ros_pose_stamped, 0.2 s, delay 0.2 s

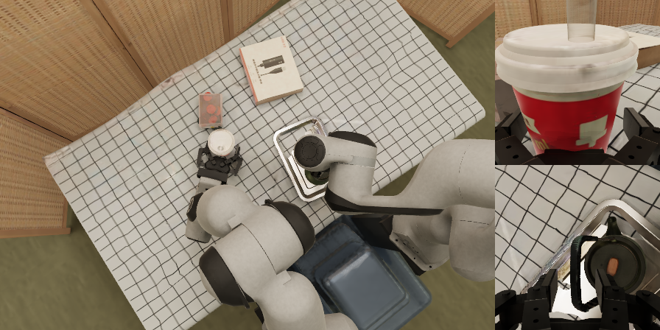R 336 -110 144, -7 -35 -93, -53 81 -26, 35. L 562 121 39, 66 -71 -24, -74 -68 -1, 85. Camera 318 198 1198, 12 -9 -99, -55 -83 0
right_pose: {position: {x: 0.3359, y: -0.1105, z: 0.1444}, orientation: {x: 0.265, y: -0.947, z: 0.163, w: 0.085}}
right_gripper: {position: 0.0351}
left_pose: {position: {x: 0.5620, y: 0.1213, z: 0.0394}, orientation: {x: 0.721, y: -0.320, z: 0.565, w: 0.243}}
left_gripper: {position: 0.0849}

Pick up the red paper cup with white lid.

right_pose: {position: {x: 0.3342, y: -0.1007, z: 0.1880}, orientation: {x: 0.265, y: -0.946, z: 0.165, w: 0.089}}
right_gripper: {position: 0.0347}
left_pose: {position: {x: 0.5697, y: 0.1176, z: 0.0317}, orientation: {x: 0.722, y: -0.317, z: 0.562, w: 0.250}}
